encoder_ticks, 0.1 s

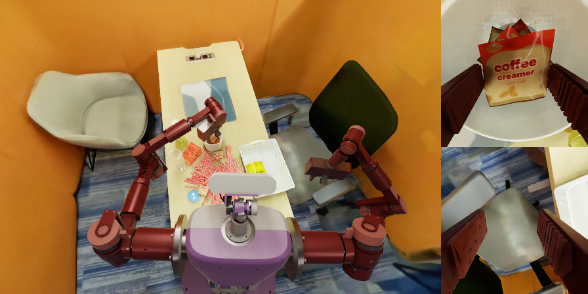R joints 159 -51 55 114 -107 124 -117, 322 -385 164, -1 3 -100, 13 99 3, 43. L joints -1 92 -20 -60 -65 98 74, 585 104 82, 1 0 -100, -76 65 -1, 55. Camera -91 45 1225, 47 1 -88, 2 -100 0
3855,1473,2670,3346,827,3455,716,43,2036,3093,1820,1371,1307,3166,2889,55

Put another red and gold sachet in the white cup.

3866,1396,2657,3309,811,3419,841,36,2041,3094,1823,1381,1307,3161,2896,68
